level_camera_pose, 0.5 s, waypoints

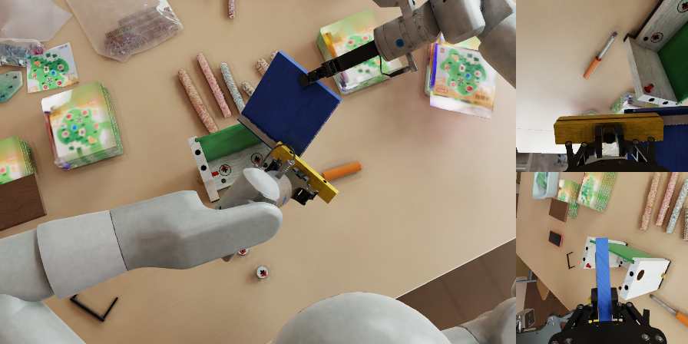R 90 802 406, -78 61 -12, 47 71 53, 15. L 70 865 244, 34 86 38, -74 -1 68, 16. Camera 1126, 0 96 28, 100 0 0
R523700352422561488547571553015 L517716311534586538426499568016

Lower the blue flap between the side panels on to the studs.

R522700352422561488547571553000 L509716319534586538426499568017
